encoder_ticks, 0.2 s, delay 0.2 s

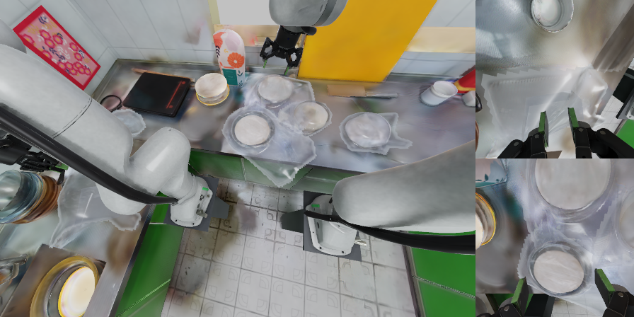R joints 5 4 22 -119 11 129 27, 509 -7 458, 2 21 -98, -9 -97 -21, 88. L joints 66 17 27 -111 -6 108 71, -11 819 380, -3 -32 -95, 43 -86 28, 31. Camera -91 10 924, 37 14 -92, 16 -98 -9
2104,2096,2297,689,2177,3519,2351,88,2793,2247,2356,784,1981,3277,2861,31

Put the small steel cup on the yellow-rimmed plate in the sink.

2104,2096,2297,689,2177,3519,2351,88,2690,2177,2306,636,2022,3475,2749,30
